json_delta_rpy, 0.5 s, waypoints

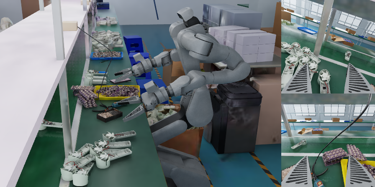R 221 -254 194, 94 1 -34, 2 -100 1, 119. L 211 272 180, 93 3 -37, 15 -95 29, 118. Base. Camera 275 1778 822, -10 -93 -34, -99 10 0

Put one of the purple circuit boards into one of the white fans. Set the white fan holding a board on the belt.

{"right": {"position": {"x": -0.1, "y": 0.0, "z": 0.0}}, "base": {"forward": 10.9, "left": 0.4, "turn_left": -0.1}}
